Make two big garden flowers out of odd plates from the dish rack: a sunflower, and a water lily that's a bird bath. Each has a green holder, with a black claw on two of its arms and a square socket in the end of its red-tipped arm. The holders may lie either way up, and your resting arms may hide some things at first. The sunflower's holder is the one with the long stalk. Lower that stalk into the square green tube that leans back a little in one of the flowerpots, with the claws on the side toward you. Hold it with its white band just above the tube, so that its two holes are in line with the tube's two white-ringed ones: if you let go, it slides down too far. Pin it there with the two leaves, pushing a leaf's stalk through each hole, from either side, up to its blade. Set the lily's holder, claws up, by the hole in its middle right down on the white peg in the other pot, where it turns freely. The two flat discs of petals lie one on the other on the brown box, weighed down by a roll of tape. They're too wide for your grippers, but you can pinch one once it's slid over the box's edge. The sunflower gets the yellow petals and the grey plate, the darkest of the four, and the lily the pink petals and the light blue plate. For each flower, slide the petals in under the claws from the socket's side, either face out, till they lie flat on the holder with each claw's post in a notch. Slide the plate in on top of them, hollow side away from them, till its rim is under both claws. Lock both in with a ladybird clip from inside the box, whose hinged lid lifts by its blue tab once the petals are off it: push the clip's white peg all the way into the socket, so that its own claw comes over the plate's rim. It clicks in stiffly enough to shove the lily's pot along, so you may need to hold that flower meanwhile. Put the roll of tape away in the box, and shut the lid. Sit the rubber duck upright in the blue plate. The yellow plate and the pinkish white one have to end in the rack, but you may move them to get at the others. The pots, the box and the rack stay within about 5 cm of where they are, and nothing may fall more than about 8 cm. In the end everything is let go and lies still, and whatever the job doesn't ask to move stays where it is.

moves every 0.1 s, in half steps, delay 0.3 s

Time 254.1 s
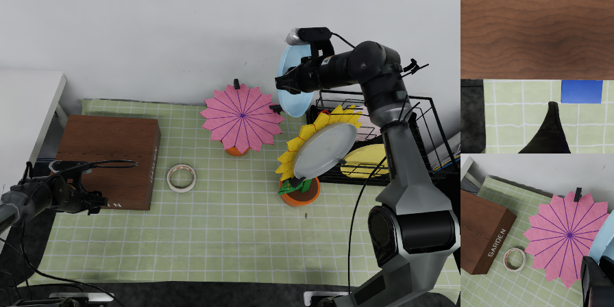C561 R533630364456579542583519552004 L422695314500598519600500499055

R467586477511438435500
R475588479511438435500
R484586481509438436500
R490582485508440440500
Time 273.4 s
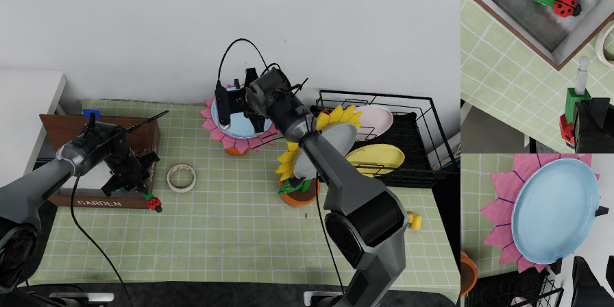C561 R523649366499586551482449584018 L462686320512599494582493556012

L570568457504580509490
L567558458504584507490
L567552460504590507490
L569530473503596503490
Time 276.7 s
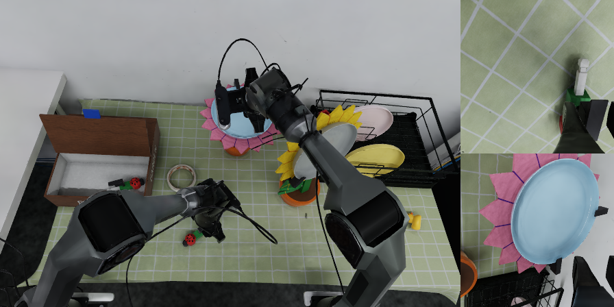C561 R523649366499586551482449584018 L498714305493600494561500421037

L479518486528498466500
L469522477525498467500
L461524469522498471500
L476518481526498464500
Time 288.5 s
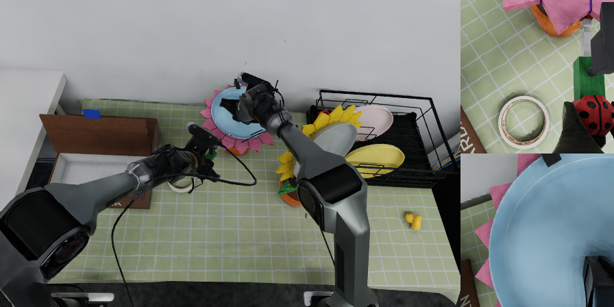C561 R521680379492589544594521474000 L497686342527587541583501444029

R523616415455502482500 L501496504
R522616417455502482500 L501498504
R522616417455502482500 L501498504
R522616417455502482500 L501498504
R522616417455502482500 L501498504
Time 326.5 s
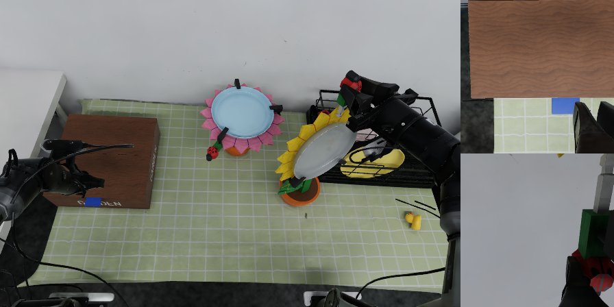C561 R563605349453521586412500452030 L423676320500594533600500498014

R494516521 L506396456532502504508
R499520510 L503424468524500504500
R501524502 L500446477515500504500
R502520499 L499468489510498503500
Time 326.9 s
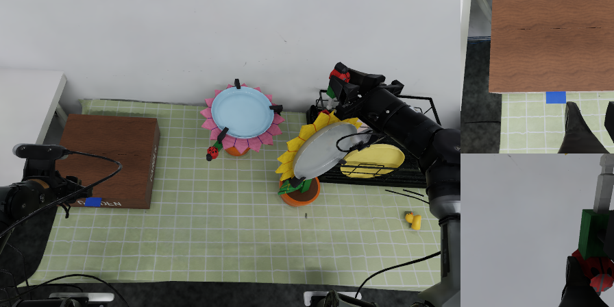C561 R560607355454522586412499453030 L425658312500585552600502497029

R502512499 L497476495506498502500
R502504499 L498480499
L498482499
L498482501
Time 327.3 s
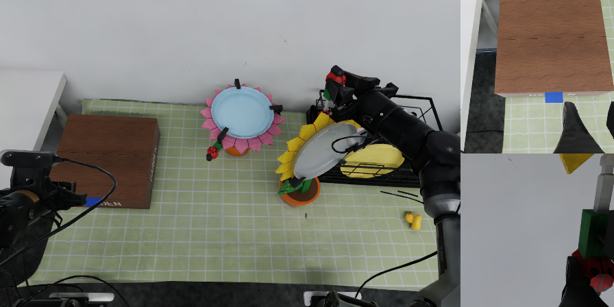C561 R560610355454522586412500453030 L425653310499583556600503497029

L498482501
L498484501
L498488501
L498494499
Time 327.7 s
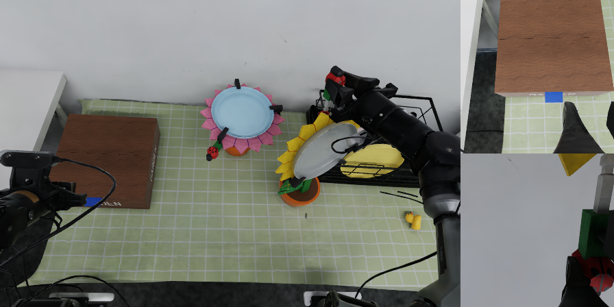C561 R560610355454522586412500453030 L425653309499582557600503498029

hold
hold
hold
hold
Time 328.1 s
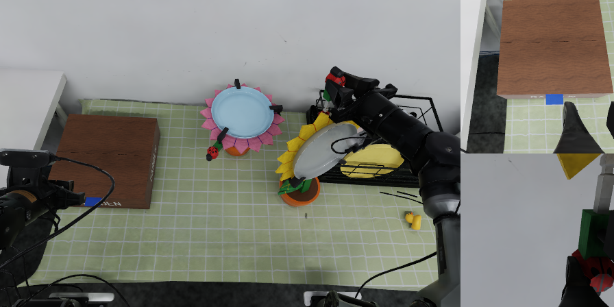C561 R560610355454522586412500453030 L425651309498582558600504498029

R502502501
R504504501
R504506501
R502506501
R502510501
R500512500
R501512498
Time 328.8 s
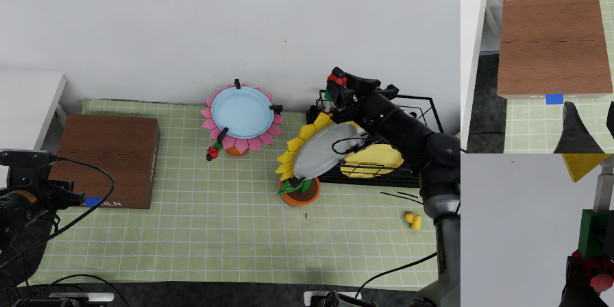C561 R561611355455522586411501454030 L425651309498582558600504498029

R501512498
R501514498
R499516498
R499514498
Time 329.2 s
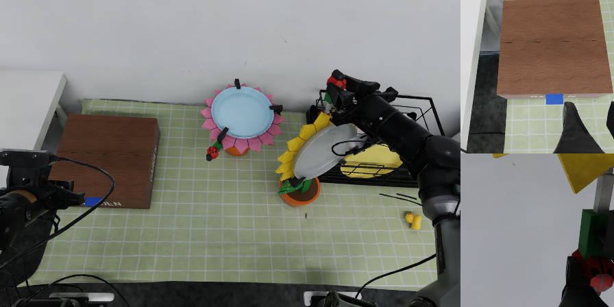C561 R562613355455522587411500454030 L425651309498582558600504498029

R499512498
R501514498
R501514498
R501514496
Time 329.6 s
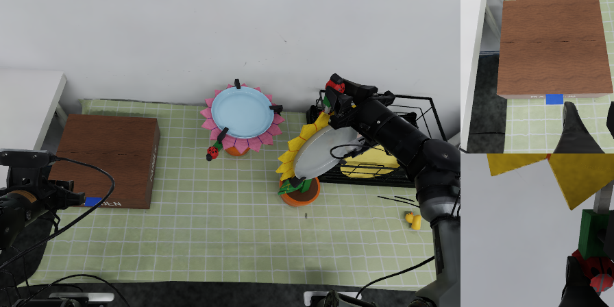C561 R562615355455522587411500454030 L425651309498582558600504498029

R501514496
R499514496
R497514495
R497514495
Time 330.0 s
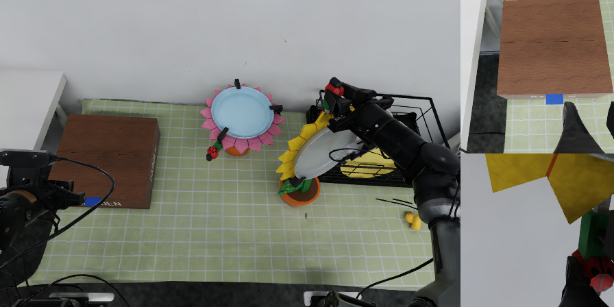C561 R562618354456522587411500454030 L425651309498582558600504498029

R497512497
R497516495
R498520493
R498524493
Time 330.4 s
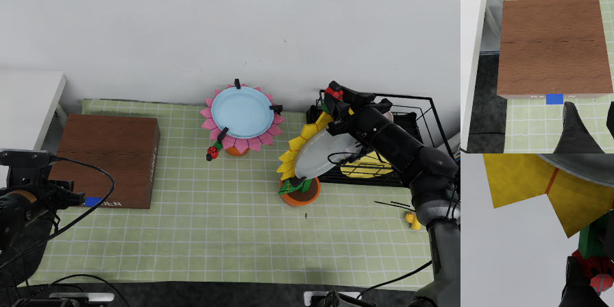C561 R563619354456521587411500455030 L425651309498582558600504498029

R498528493
R498534493494496498490
R498536493494496498490
R498542493492498498490
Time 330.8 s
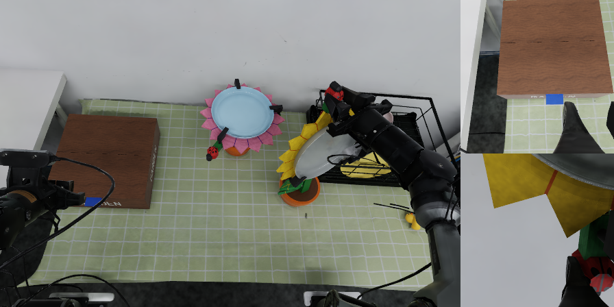C561 R563619354456519588411501455030 L425651309498582558600504498029

R498548493492498498490
R500550494490498497490
R499550496490498497490
R499550496488498497490
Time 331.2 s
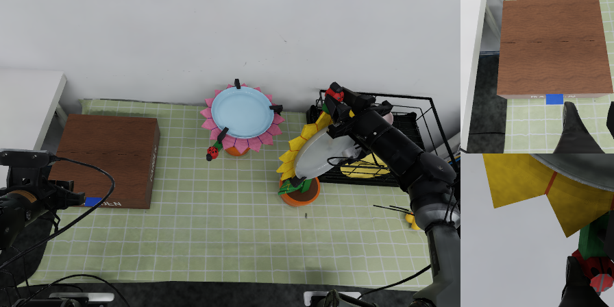C561 R563619353455517588411501455030 L425651309498582558600504498029

R499550496488498497490
R499550498486498496490
R499550498486498496490
R501550498486498496490
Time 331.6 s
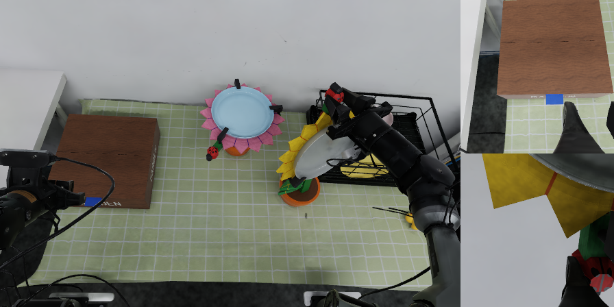C561 R563619353455516588411502455030 L425651309498582558600504498029

R501550498486498496490
R501550498488498499490
R501554496486498498490
R502562494483498495490
R501562496483498495490
R502566494480498497490
R502572492478498496490
R502572492481498495490
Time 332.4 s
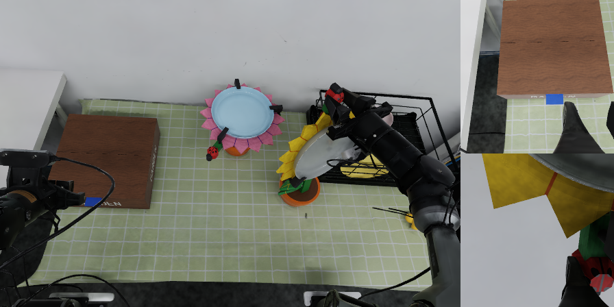C561 R563619353455515588411502454030 L425651309498582558600504498029

R504576493479500494490
R505582491477500494490
R504580493477500494490
R504576493477498494490
R505566495481500495490
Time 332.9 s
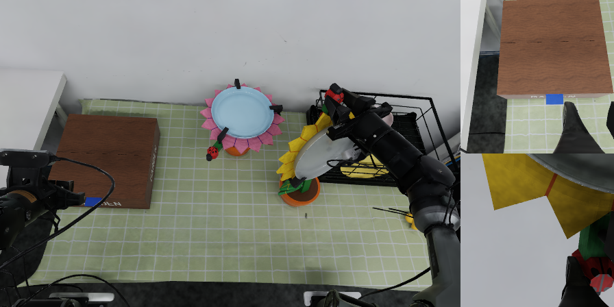C561 R563619352455516588411501454030 L425651309498582558600504498029

R505566495481500495490
R503566495481498493490
R503566495481498493490
R503566495481498493490
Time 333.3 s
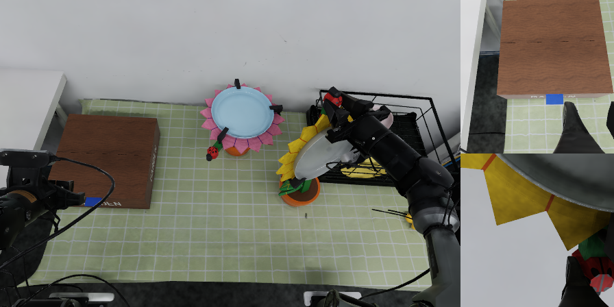C561 R563621352455517587411500454030 L425651309498582558600504498029

R503566495481498493490
R503566497481498493490
R503548497486500496490
R501528498492500498490
R499512502494500498490
R499498504498500499490
R497500503498500499514
R495502503499498498508
R496502501
R494502500
R492502500
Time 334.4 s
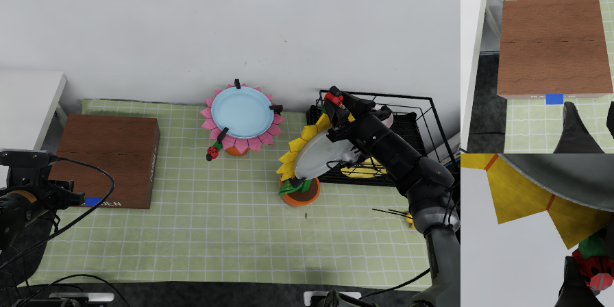C561 R564621352456518588410500456039 L425651309498582558600504498029

R492502500
R494500500
R500494494498498499513
R506488485498500501513
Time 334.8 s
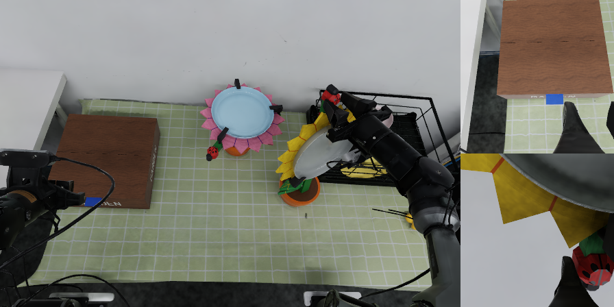C561 R564621352456519588410500456038 L425651309498582558600504498029

R520464456502494486506
R536438429506490471500
R529444437510484457500
R516466457509482451500
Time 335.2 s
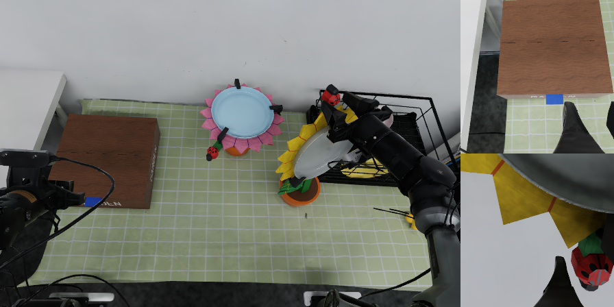C561 R565620350456521587411501455050 L425651309498582558600504498029

R508486477509480442500
R510492486512478433500
R519498491513476423505
R526506495510474418505
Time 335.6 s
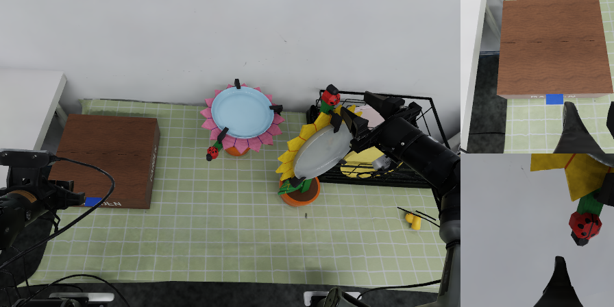C561 R569613343454528585419526448050 L425651309498582558600504498029

R544526499505472412505
R558542501502470409500
R570560502495468410500
R578568502492468413500
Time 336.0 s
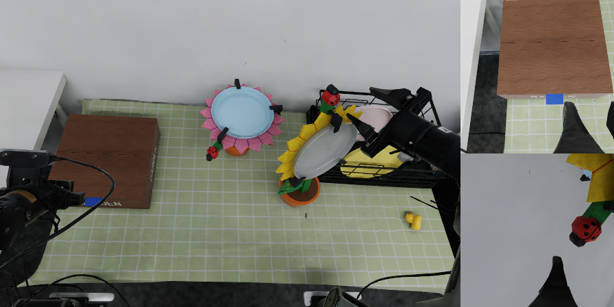C561 R573612342458542580447560440055 L425651309498582558600504498029

R579572500488468420500
R575572497486468428500
R576574496483464433500
R579576492480462437500
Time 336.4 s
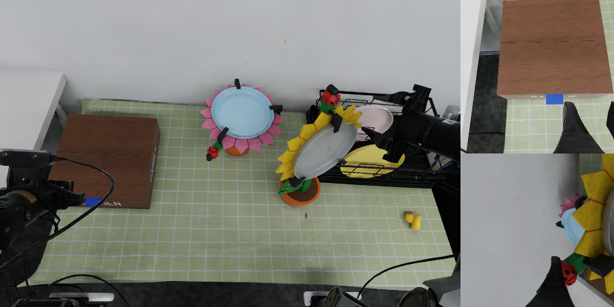C561 R585622343469563571492573432056 L425651309498582558600504498029

R584582489478458436500
R585586484473454437500
R588590480471448438505
R591590477467446439505
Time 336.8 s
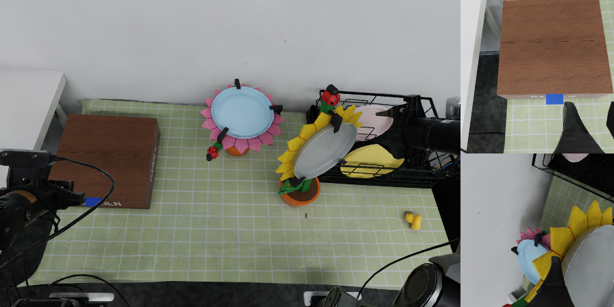C561 R597635342480579558531561428056 L425651309498582558600504498029

R593586471464442443500
R593582469463440446500
R592576467462436450500
R588572466460436456500
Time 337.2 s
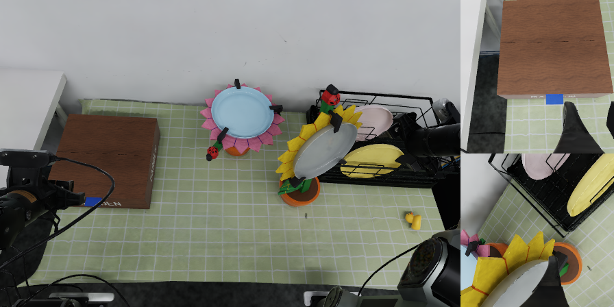C561 R610650339493592538568533434061 L425651309498582558600504498029

R586564467461438460500
R582560466460438464500
R579554469461440469500
R576550471462442471500
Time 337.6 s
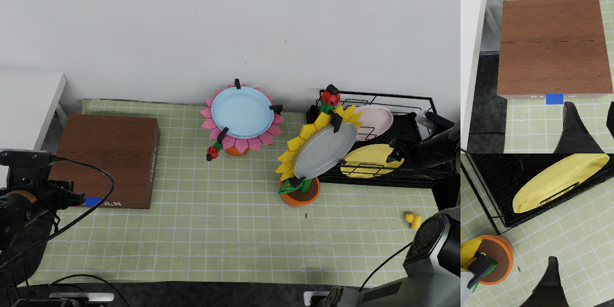C561 R623663333506599516592501460061 L425651309498582558600504498029

R586556467453432473506
R595564461443420472506
R595568461438416475505
R590566464437418479500
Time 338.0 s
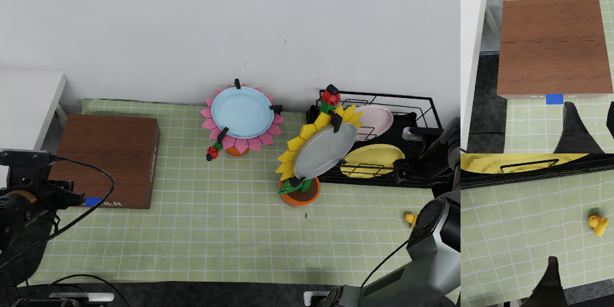C561 R635673328518598497598482496064 L425651309498582558600504498029

R583562470440424486500
R575558475441428488500
R565552480446434494500
R557546486450440495500
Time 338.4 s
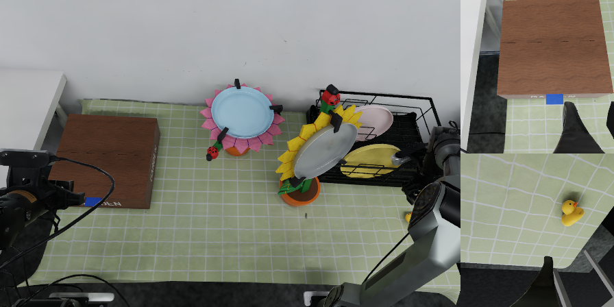C561 R649685321534591475586480547068 L425651309498582558600504498029

R541532493464454496500
R528518495476468498500
R516506500488482499500
R508502500494490500500
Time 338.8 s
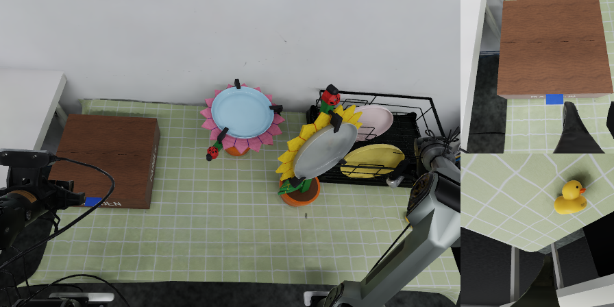C561 R658694318546581465565496576068 L425651309498582558600504498029

R504500501498494499500
hold
hold
hold
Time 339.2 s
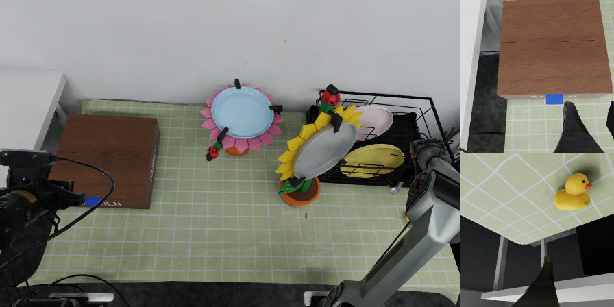C561 R659695318549580464560500580068 L425651309498582558600504498029

hold
hold
hold
hold
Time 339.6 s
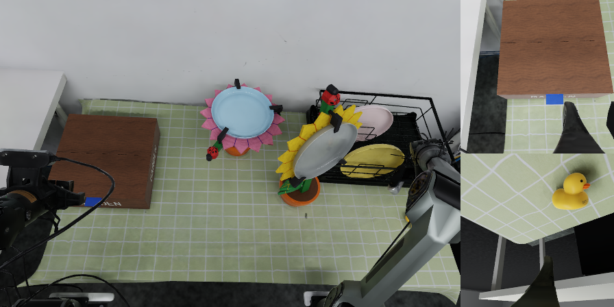C561 R660695318550579465559499581068 L425651309498582558600504498029

hold
hold
hold
hold
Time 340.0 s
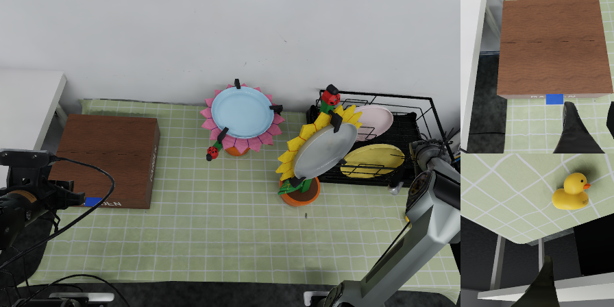C561 R660696318550579465558500581068 L425651309498582558600504498029

R509528490498498499506
R518556478499494498506
R520580479497490495500
R517594482495488495500
R511588490497490495500
R507578496499492496500
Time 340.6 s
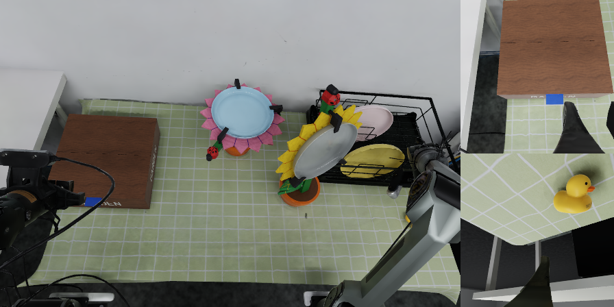C561 R661701316552578466555500584074 L425651309498582558600504498029

R507566498
R506560500
R505546497
R505532495
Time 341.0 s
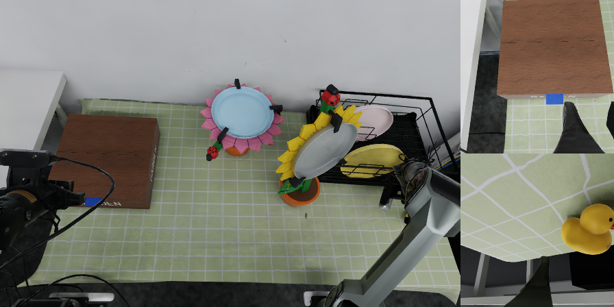C561 R663714315556576468549500587074 L425651309498582558600504498029

R507516498
R506508500
R506506500
R504506499
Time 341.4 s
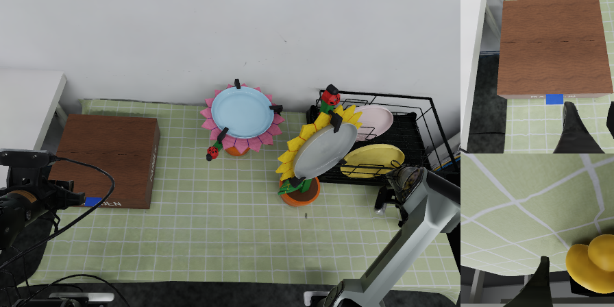C561 R663720314556576468548501588074 L425651309498582558600504498029

R504504499
R504504499
R504504499
R502502499
hold
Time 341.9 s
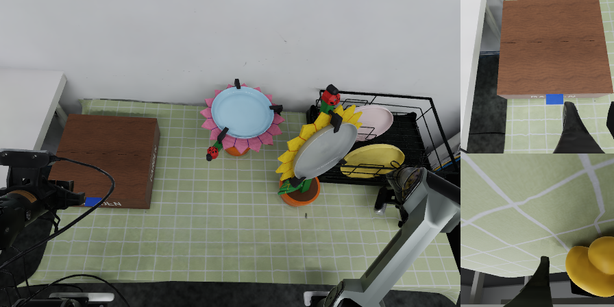C561 R663720315556576468549500587074 L425651309498582558600504498029

hold
hold
R500500500498500499495
R500500500498500499495
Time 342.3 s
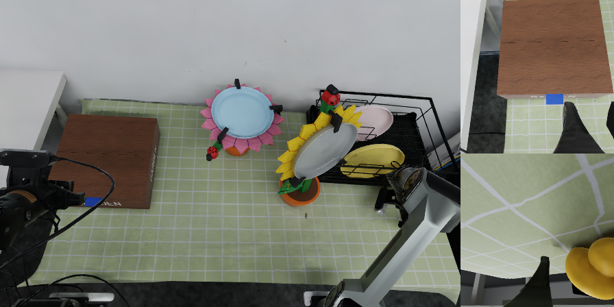C561 R663721314556576468550500587074 L425651309498582558600504498029

R501500498498500499492
R499500498498500499492
R499500498498500499492
R499500498500500500492
R499500498500500500492
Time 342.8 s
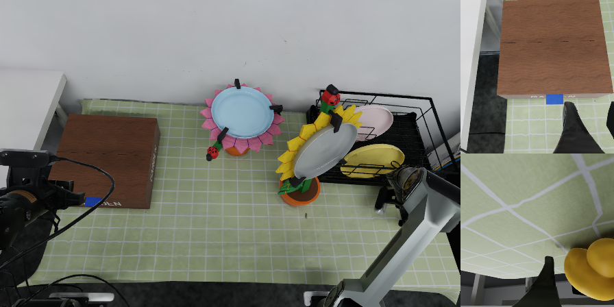C561 R664721315556576468550500587063 L425651309498582558600504498029

R498500499500500500492
R499500498500500500492
R498500499500500500492
R498500499500500500492
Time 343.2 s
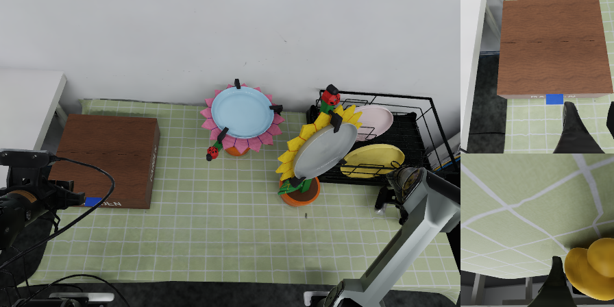C561 R664721315556576468550500587052 L425651309498582558600504498029

R498500499500500500492
R498500499500500500492
R498500499500500500492
R500500500500500500492
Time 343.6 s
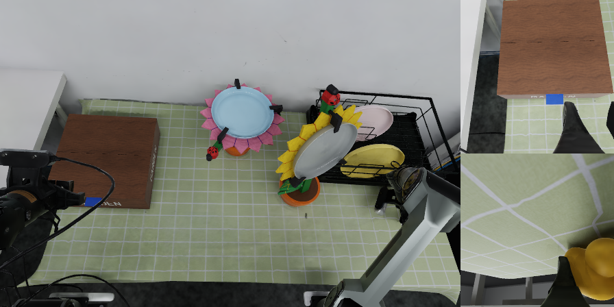C561 R664721315556576468550499587043 L425651309498582558600504498029

R500500500500500500492
R500498500500500500492
R499498502500500500495
R499500502500500500506
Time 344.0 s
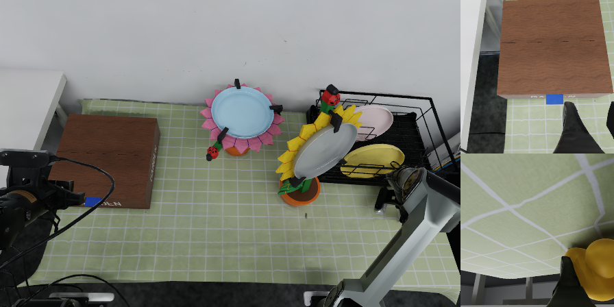C561 R664721314556576468550500587039 L425651309498582558600504498029

hold
hold
hold
hold
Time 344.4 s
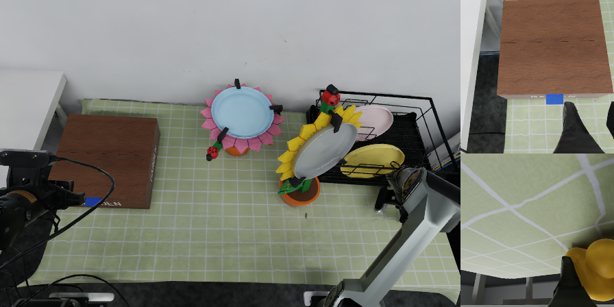C561 R663721314556576468550500587039 L425651309498582558600504498029

R504450493
R506400485502500499500
R512366495515506490500
R515356504527514483500
R514360518542522476500
R512362526551526472500
R507360529557528472500
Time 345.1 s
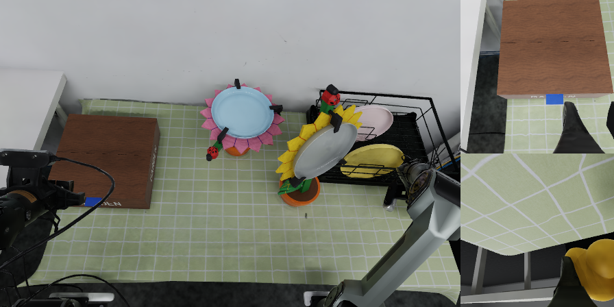C561 R665702315560575473550491586039 L425651309498582558600504498029

R500358529562526471500
R496356524563524473500
R493354519563522473500
R487358519563520475500
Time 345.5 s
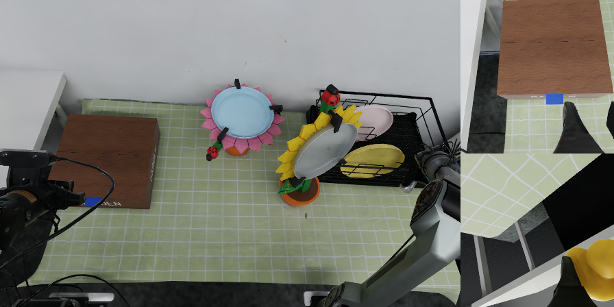C561 R667679320569571485558458570039 L425651309498582558600504498029

R482360520564516476500
R474366526563512480500
R466370532563508482500
R458378542560504485500
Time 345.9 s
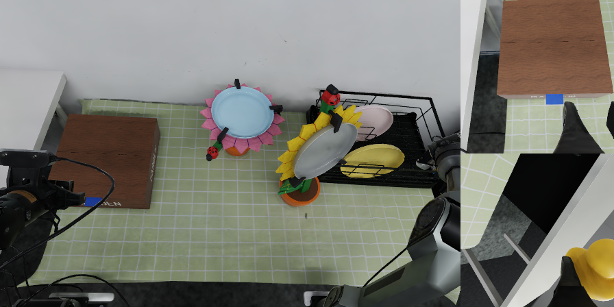C561 R665655324578563500557430543039 L425651309498582558600504498029

R453380550560500485500
R448384556557496488500
R443388559555494490500
R435392565553490494500
